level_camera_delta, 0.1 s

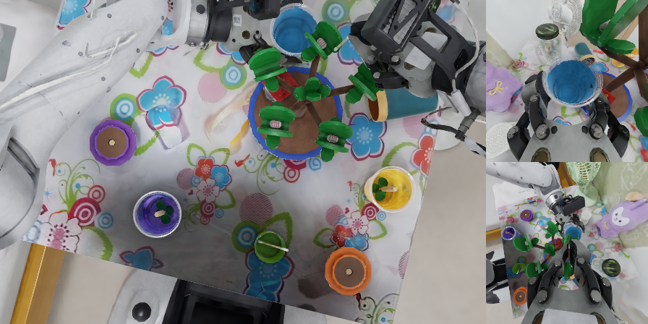R 142 537 181, -68 58 44, 53 -2 85, 2. L 94 706 242, 95 31 -2, -2 1 -100, 74. Camera 849, 2 100 6, 100 -2 0

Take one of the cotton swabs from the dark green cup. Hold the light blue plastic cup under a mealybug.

R500500500500500500498 L507497497500501500493
